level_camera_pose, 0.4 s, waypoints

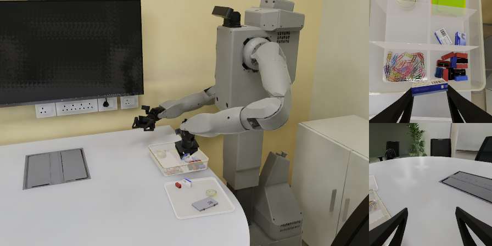R -255 742 1948, -42 9 -90, -91 1 42, 74. L 6 788 1688, -7 87 49, 92 -14 37, 50. Camera 888, 0 34 94, 100 0 0
R436685737458509410409501542074 L501697672493587549592486537050

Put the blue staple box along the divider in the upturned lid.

L498698631491589544587486547038
